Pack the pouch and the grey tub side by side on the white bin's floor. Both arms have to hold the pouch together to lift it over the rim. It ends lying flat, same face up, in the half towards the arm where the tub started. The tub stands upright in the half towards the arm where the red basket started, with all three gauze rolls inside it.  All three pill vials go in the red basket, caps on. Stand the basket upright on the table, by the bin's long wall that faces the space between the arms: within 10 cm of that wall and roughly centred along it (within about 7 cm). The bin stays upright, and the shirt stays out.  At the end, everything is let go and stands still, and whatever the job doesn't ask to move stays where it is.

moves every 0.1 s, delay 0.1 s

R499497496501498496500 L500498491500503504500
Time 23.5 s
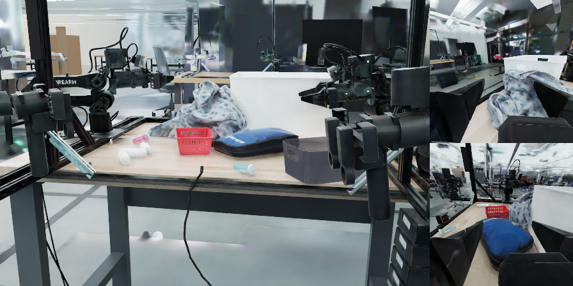C513 R564534569401514508508496600080 L456524631583497555555505417080

R498494493501497492500 L500496482499506508500
R496486485502493484500 L501492462499514518500
R495482480503490478500 L501490446498519525500
R494481475504488474500 L499488435498523529500
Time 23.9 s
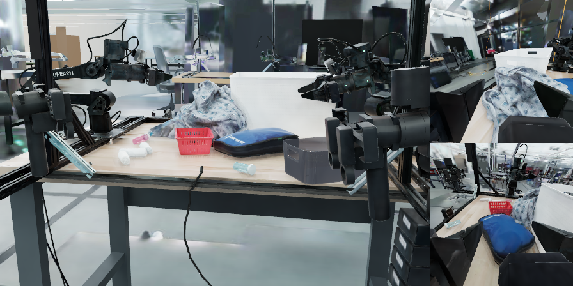C513 R563529564406533500498493600080 L456521617590518539537515408080

R494483473505487472500 L499490434498523530500
R494487472505486470500 L499495434498524532500
R495491474505487469500 L498500437499524533500
R496496475505487470500 L497505439499525532500
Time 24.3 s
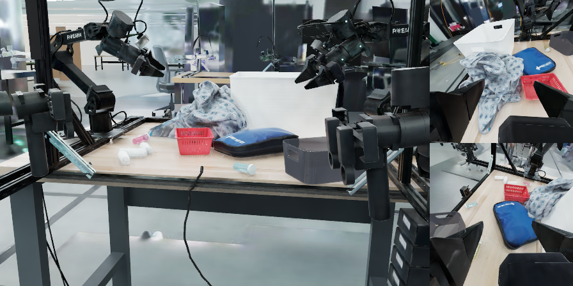C513 R561524554424565489479491597080 L457518595584552513503519402080

R497499477505486470500 L497507440499526532500
R497500479504487473500 L497509443498525532500
R498502481503488475500 L497509445498524531500
R498501486503492482500 L497507460499518522500
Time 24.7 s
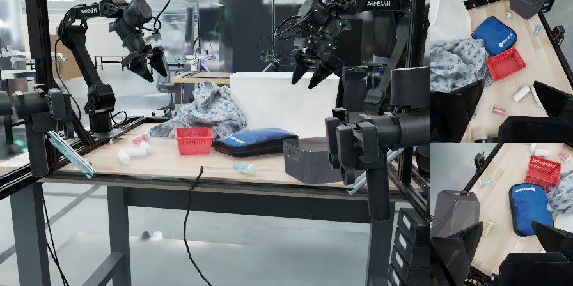C513 R560524545460590484459498591080 L457522571552585487462510408080

R498501491502495487500 L498505474499512514500
R499500495501497494500 L499502489500505506500
L500500496
hold
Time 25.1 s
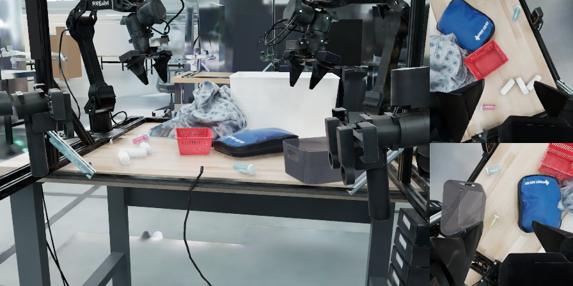C513 R559524542475596484453502588080 L457524562534592480448500414080

hold
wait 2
R497503500499505500500 L506504502502503501492
R496507501499511500500 L512507505505507501492
R492515502499523499500 L520512509509513501481
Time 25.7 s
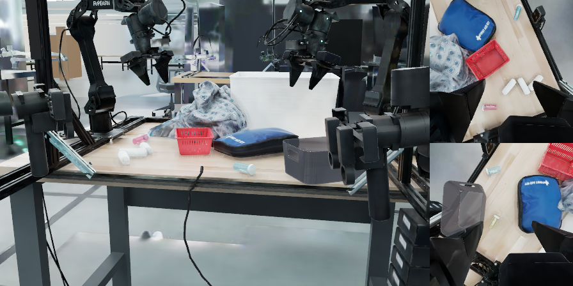C513 R558525542474595485459503591080 L460525563532593482445503417073

R488521502498533498500 L526516511511516501485
R485524502498539498500 L533520514514520502472
R486525503498540498500 L536522515516523502480
R485525503498541498500 L539524517517524502473
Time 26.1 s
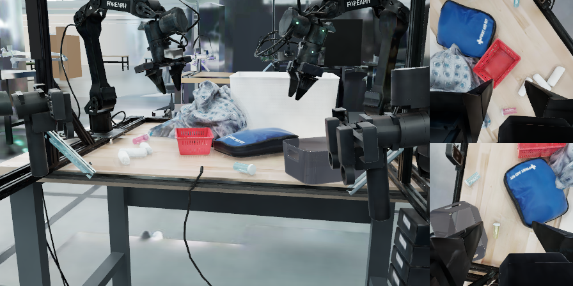C513 R553533543472596497501504600080 L470531568526596490428513432046

R485526503497541498500 L540525518518524502482
R486525502497541498500 L541523517518524502478
R486525502498540498500 L540523516517524502487
R486524502498539498500 L535521515515521502488
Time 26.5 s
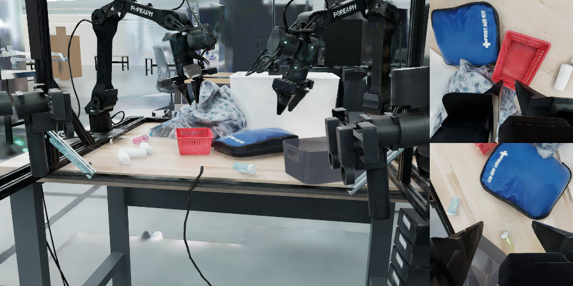C513 R548543544476597510555505583080 L486541574522597506409522465016

R487523503498538498500 L531518513513519502494
R491517502498528498500 L524513510510514501491
R494511502499518499500 L518510507508510501495
R497505500500507500500 L509505504504505501500
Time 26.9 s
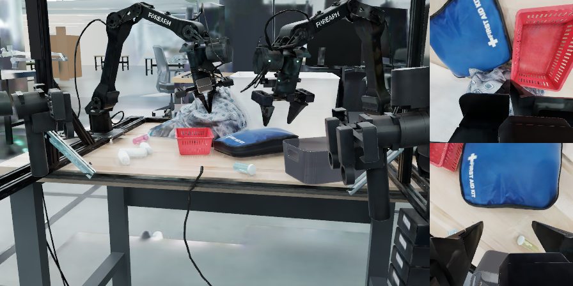C513 R543551545485597518586504551080 L497548579522596516403523492000

R499502500 L503501501
hold
hold
hold
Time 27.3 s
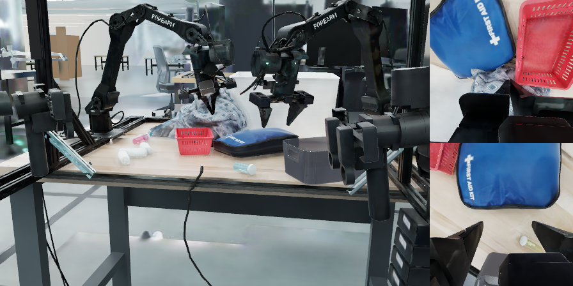C513 R543552545486597519588504547080 L499549580521596518403523495000

R500510501 L502510502
R499519503 L504520503
R499527504 L506528504
R499529504500499499500 L506531505
R499527503 L506529505
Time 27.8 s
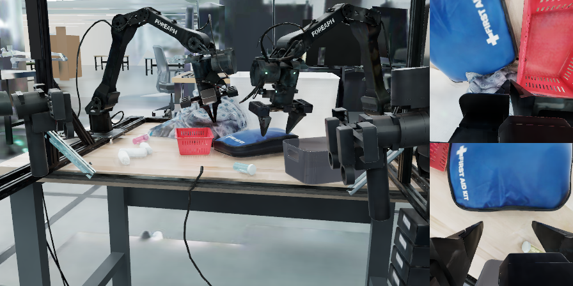C513 R543560546486597519588504547080 L501557581521596518403523494000

R500527504 L505528504
R500522502 L504523503
R499518502 L504519503
R499512501 L503513502
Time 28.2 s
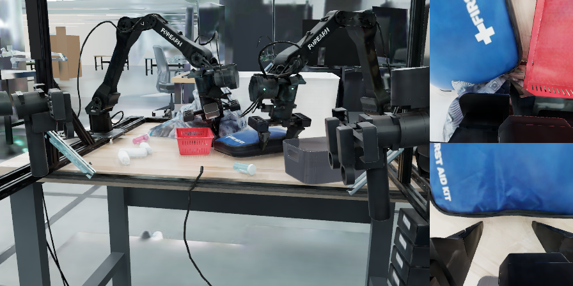C513 R542569548486597519588503548080 L502567583521596518403523494000

R500508501 L502509501
R497503506 L503504498
R495502511 L504501494
R498501508501497500500 L505500488500499500500
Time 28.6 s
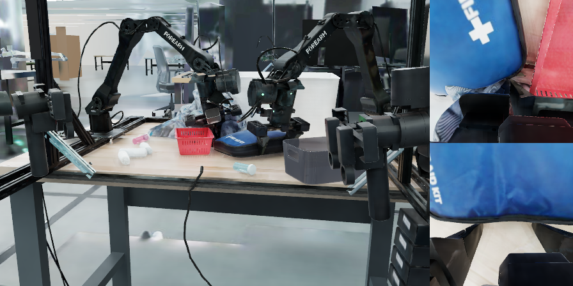C513 R542572549487597519588503548080 L504570583521596518403523494000

R504501503501495500500 L505500485500497500500
R511500499501492500500 L507499480500492500500
R517500496501490500500 L508499475500489500500
R520500495501486500500 L509500469498486500500
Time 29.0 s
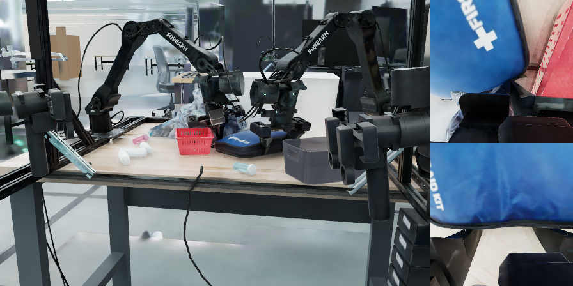C513 R545572550486597518583502555080 L506569578519596521403522487000

R520500495500484501500 L509500467497484499500
R520500498500482501500 L509501466493481498500
R519500500501481501500 L509502464490478497500
R518500502501480501500 L510502465487476495500
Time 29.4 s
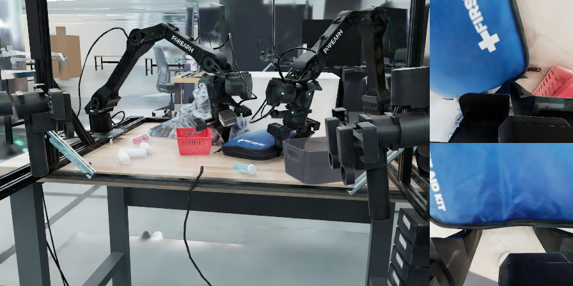C513 R553573548482597514568502573080 L510569566517596521410524463000

R516499505501478501500 L511502465486474494500
R513499508501478501500 L511502466488474493500
R511500510502478501500 L510503469489474493500
R507500510501482501500 L508503475492479494500
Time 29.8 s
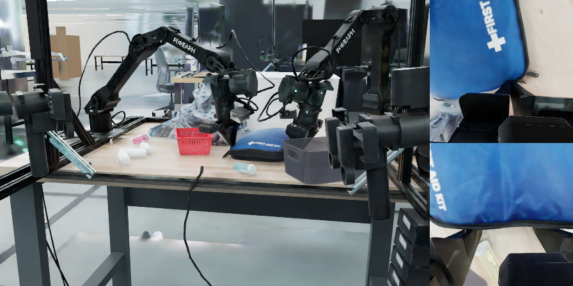C513 R560573551478597507539502592080 L514568552523597511436523426000

R504499510501485501500 L507503481495483495500
R501499507501490500500 L505504488498489498500
R501500505501493500500 L503504492499493499500
R502499501500497501500 L497504498499496500500
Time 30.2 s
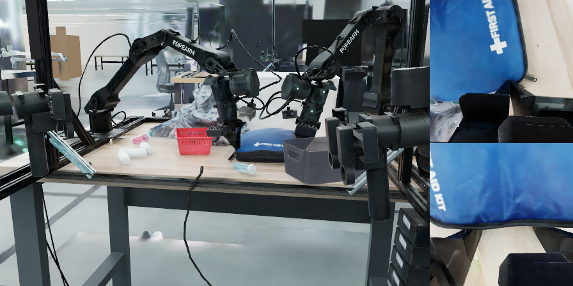C513 R561573553477597504524501597080 L517568546526596510451522416000

R505499499 L491505501
R506500499 L489505501
R504500499 L489504502
R502500500 L493504501
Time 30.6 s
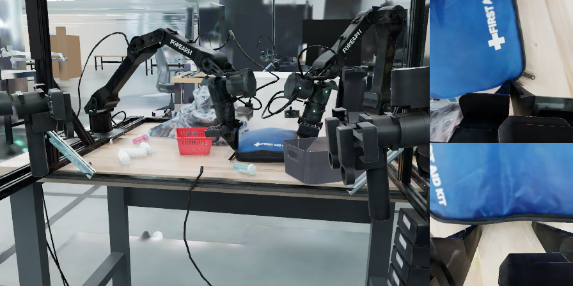C513 R563572553476597504523502597080 L514569546527596510453522414000

L497502501
L501498500
hold
hold
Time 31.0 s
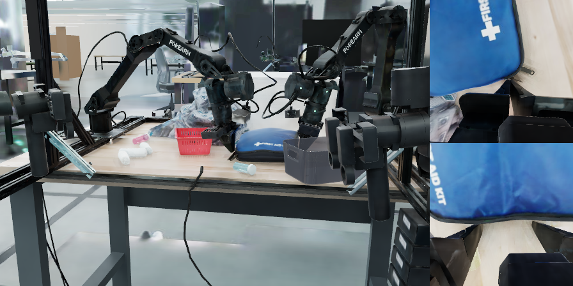C513 R563572553476597504523502597080 L513570546525596510453521415000

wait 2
R500501503500499501500 L502501510502496499500
R499500505501498503500 L504503522504491498500
R499500507501498504500 L508503537507484496500
R499500507501498504500 L510504548509479496500
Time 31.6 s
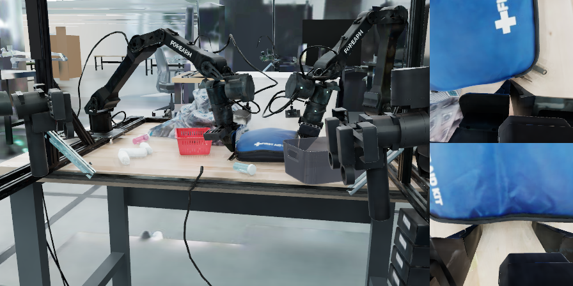C513 R563572555474596504522502598080 L513571552526595516460525412000

R499500507501498504500 L509503542508482496500
R499500507501497504500 L506502531506486497500
R498500505501499503500 L506502515503493499500
R497500502 L508501503
